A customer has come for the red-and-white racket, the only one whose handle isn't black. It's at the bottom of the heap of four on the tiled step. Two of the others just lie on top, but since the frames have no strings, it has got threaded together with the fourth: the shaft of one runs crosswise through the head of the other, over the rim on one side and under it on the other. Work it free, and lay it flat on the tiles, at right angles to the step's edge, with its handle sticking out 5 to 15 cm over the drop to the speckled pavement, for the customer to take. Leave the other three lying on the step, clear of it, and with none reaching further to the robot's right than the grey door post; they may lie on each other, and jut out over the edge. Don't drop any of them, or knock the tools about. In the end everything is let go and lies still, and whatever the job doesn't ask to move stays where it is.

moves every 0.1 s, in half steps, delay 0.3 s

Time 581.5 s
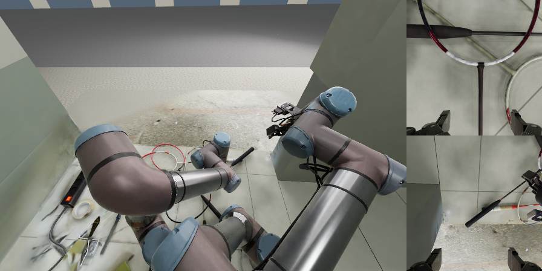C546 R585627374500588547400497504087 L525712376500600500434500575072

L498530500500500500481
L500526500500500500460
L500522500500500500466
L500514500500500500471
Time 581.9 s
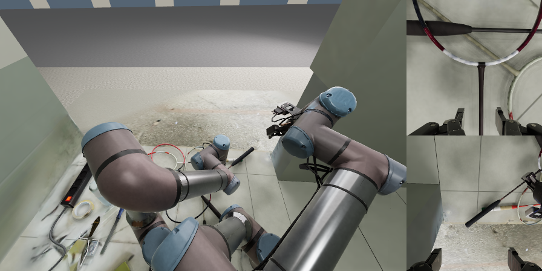C546 R585627374500588547400497504087 L525716375500600500434500575044

L500510500500500500471
L500506500498500500479
L500502500498500500492
L498502500498500500492
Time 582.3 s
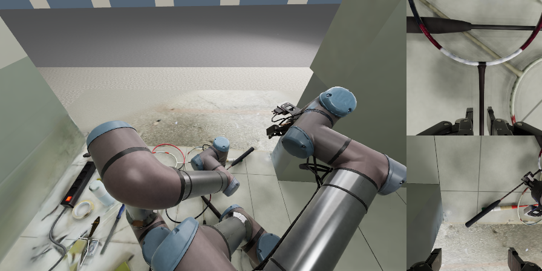C546 R585627374500588547400497504087 L525719376500600500434500575014

L498502500500500500492
L498490500
L498478500
L498478500
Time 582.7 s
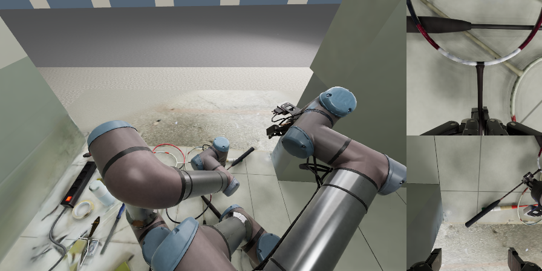C546 R585627374500588547400497504087 L525720376500600500434500575007

L500468500
L502460500
L502456500
L502450500
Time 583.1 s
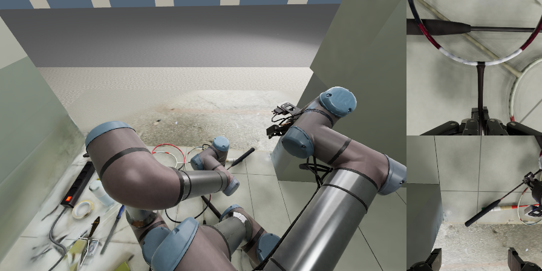C546 R585627374500588547400497504087 L525718375500600500434500575007

L502460500
L502472500
L502482502
L502490502
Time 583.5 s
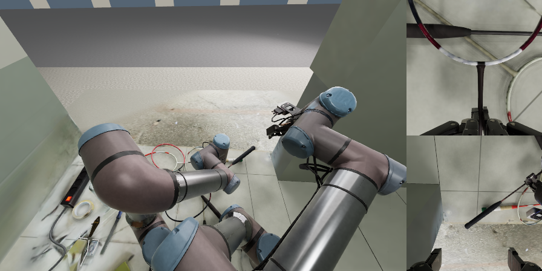C546 R585627374500588547400497504087 L525714375500600500434500575007

L502494502
L502494502
L502496500
hold
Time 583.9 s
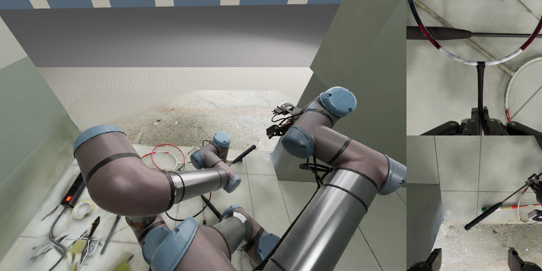C546 R585627374500588547400497504087 L525711375500600500434500575007

hold
hold
hold
hold
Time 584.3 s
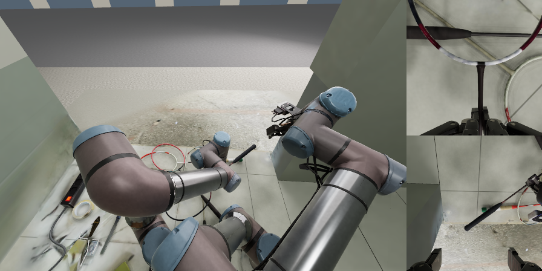C546 R585627374500588547400497504087 L525711376500600500434500575007

L506500503498498500493
L525500510500492502493
L552498520500482502493
L587498531500472502493
L621498542501462504493
L653500546501454504493
L681504548503446505493
L700512545503442505493
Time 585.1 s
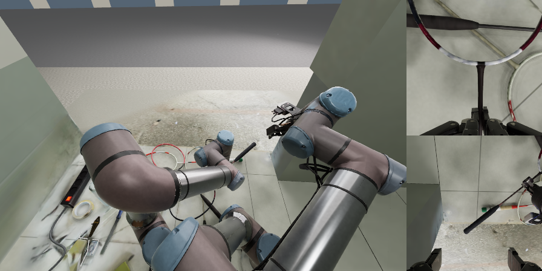C546 R585627374500588547400497504087 L531710378500600500429500571007

L713520538505438505493
L716526531505438505493
L711532522505440505493
L696536512506444503493
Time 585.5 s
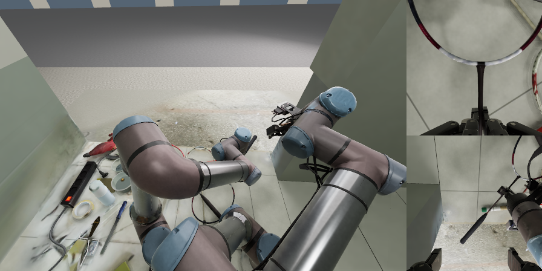C546 R585627374500588547400497504087 L551710383498600501416498554007

L675538505504450503493
L644536498504458503493
L607530497504468503493
L569520498502480502493
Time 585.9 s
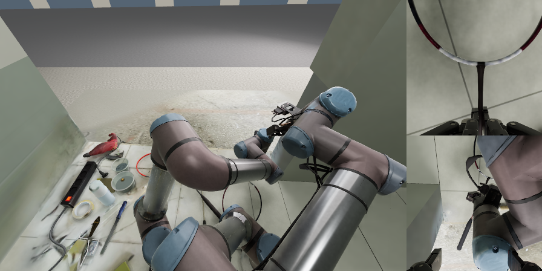C546 R585627374500588547400497504087 L576713387496600503405495532007

L539514497502488502493
L518508499500494500493
L508506499
L504504501
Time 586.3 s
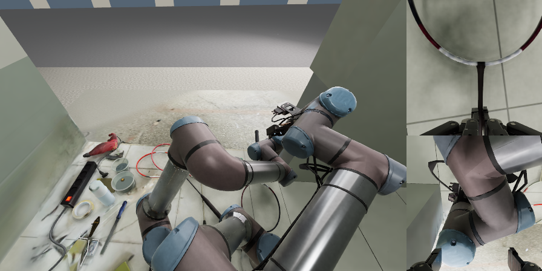C546 R585627374500588547400497504087 L591717386495600503402494517007

L502504500
hold
hold
hold
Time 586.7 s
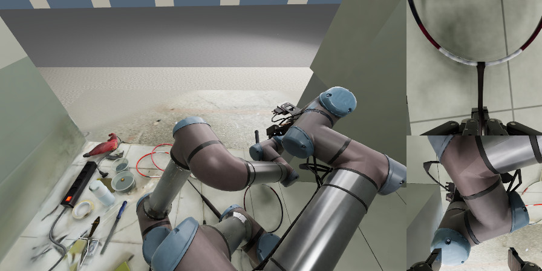C546 R585627374500588547400497504087 L593717386495600503401494515007

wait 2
L499506504
L499512508502502500493
L499520508
L499528506
L499534504
L498538502
L498540502
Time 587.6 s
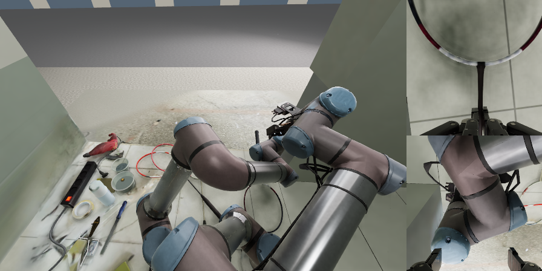C546 R585627374500588547400497504087 L593719387495600503401495516007

L498540500
L498532500
L498524500500500500521
L498516500500500500521
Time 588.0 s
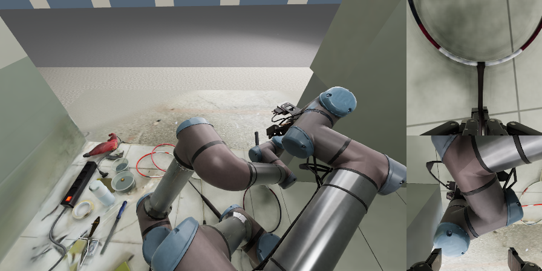C546 R585627374500588547400497504087 L593723387495600504401494516007

L498510500500500500521
L498506500500500500521
L498492500500500500517
L498480500
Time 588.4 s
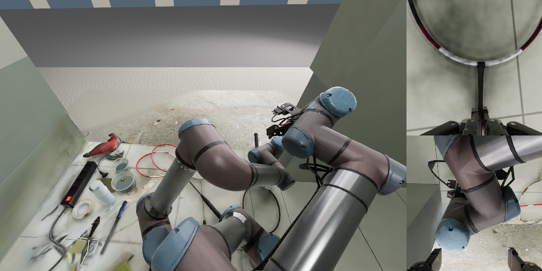C546 R585627374500588547400497504087 L593726387495600504401495516009

L498478500
L500466500
L502458500
L502464500
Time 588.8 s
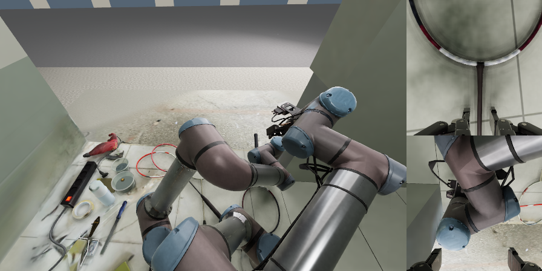C546 R585627374500588547400497504087 L593726387495600504401494516028

L502460500
L502458500
L502464500
L502472500
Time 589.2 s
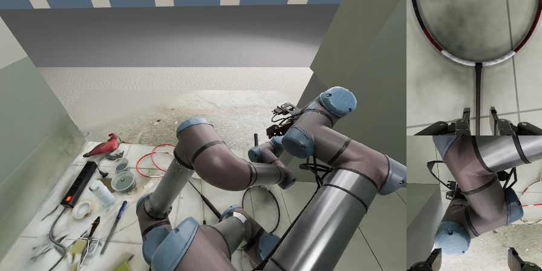C546 R585627374500588547400497504087 L592723387495600504401494516028

L502480500
L502486500
L502492500
L502496500
